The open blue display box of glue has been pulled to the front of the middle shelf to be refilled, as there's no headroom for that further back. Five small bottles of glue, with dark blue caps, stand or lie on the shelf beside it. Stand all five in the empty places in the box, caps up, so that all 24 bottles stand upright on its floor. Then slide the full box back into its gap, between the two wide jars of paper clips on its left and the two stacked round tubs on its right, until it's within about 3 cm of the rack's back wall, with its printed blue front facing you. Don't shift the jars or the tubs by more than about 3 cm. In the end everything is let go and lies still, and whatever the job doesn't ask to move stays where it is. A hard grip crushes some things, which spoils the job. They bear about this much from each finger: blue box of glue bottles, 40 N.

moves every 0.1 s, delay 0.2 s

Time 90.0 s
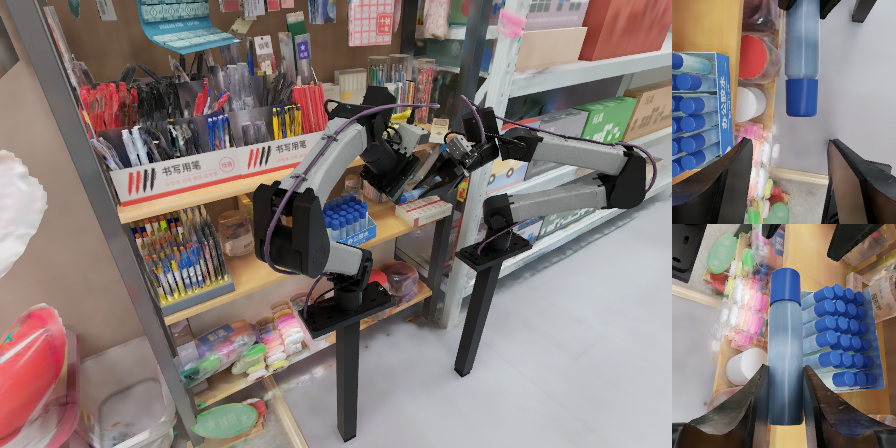C532 R548603445412531464452444568021 L532599435550570551559516421048

R498499501 L500501497
R498499500 L500502497
R498499500 L500501497
R498499500 L500501497
R498499500 L500501497
R498499500 L500502497
R498499500 L500502497
R498499500 L500501498
R498499500 L499501498
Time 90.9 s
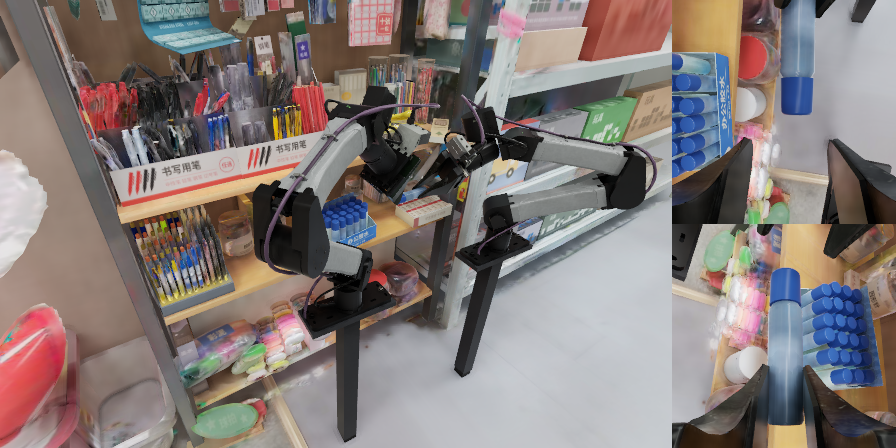C532 R548603445412531465453444568021 L532599435550570551559516421048

R498499500 L499501498
R498499500 L503505503498499502500
R498499500 L507508508498498502500
R498499500 L512512511498499502500
R498499500 L514513514
R498499501 L514509514
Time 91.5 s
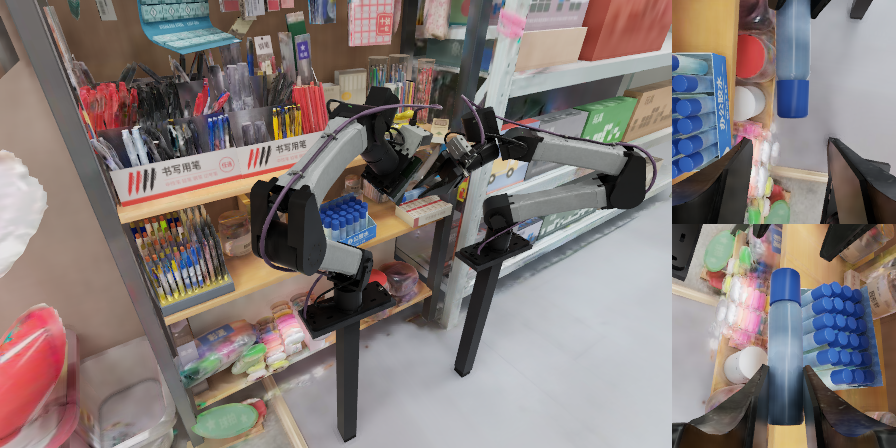C532 R548603445412531465453444568021 L533600435549572549558515420048

R498500501 L514504514
L512501512502499499500
L510502510
L505501506500500499500
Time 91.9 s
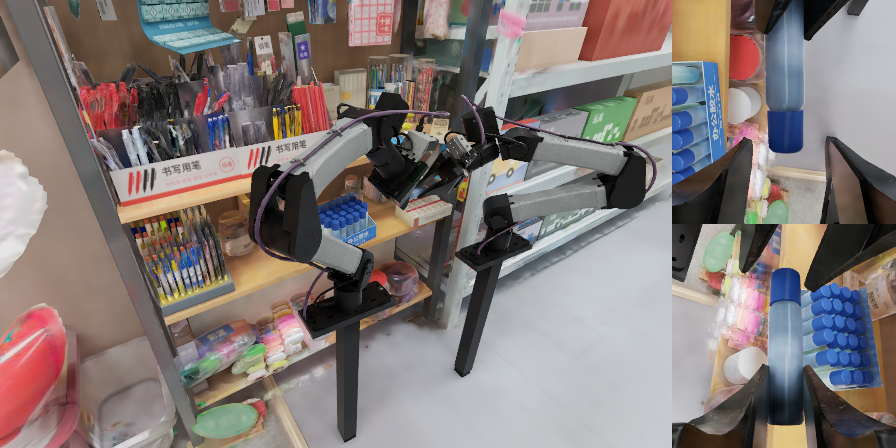C532 R548603445412531465453443568021 L536603437549573547557515419048

L502499503
L501498503
L501499502
L501499502
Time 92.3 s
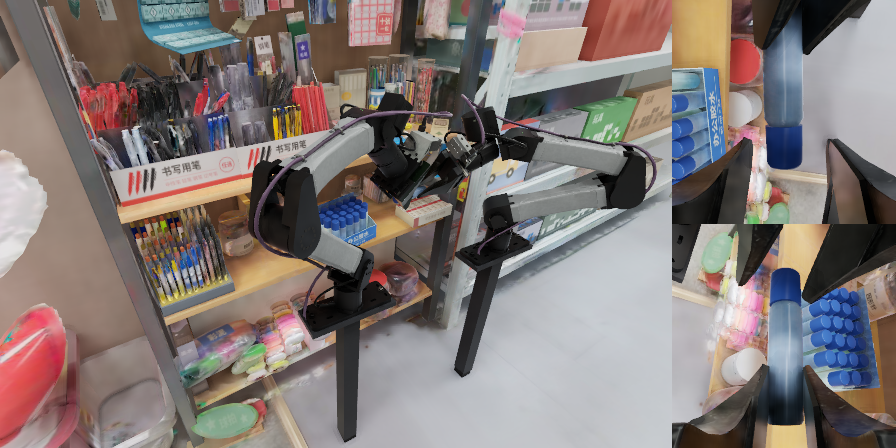C532 R547603445411530465454443568021 L538604438549573548557515419048

L502498502
L502499502
L501499502
L501498502
L502499502
